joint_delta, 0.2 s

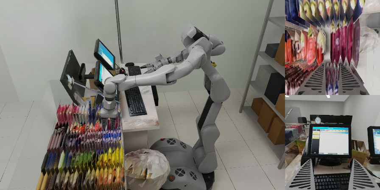R joints -128 3 9 -163 5 -16 6, 335 -263 296, 93 0 -37, 1 -100 3, 119. L joints -46 53 107 -65 -10 8 -74, 623 406 258, 11 1 -99, -99 4 -11, 41. Camera 526 1632 1351, -8 -82 -56, -99 10 0

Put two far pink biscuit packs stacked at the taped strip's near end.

L503455518575474464499501
